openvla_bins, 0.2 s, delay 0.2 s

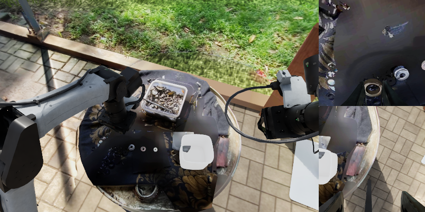R 277 43 498, -2 17 99, 100 -8 3, 59. L -130 81 703, -2 59 81, 92 32 -21, 19. Camera 696, 0 -56 -83

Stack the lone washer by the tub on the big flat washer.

128 128 128 128 128 128 156 125 143 117 127 138 143 30
